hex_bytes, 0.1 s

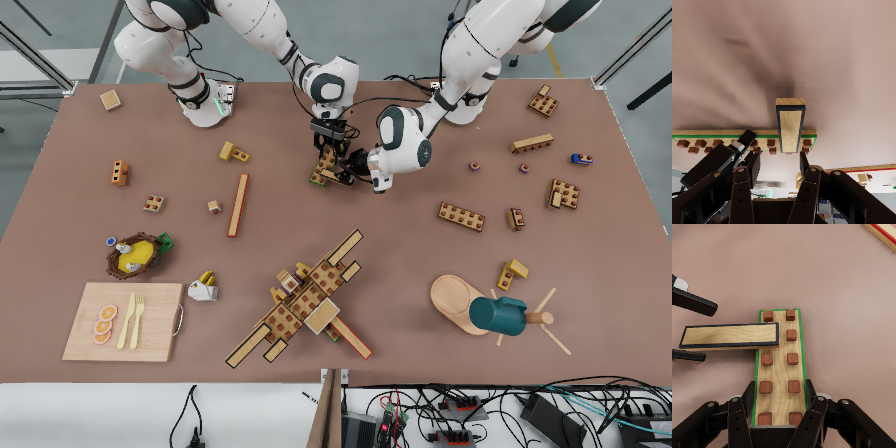R -45 925 606, -20 87 -45, -91 0 41, 64. L 0 866 526, -64 71 29, -41 1 -91, 51. Camera 939, -2 94 34, 100 2 0

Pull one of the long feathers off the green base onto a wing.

8008008007FE7FF7F5BD980180683B8008008006CE
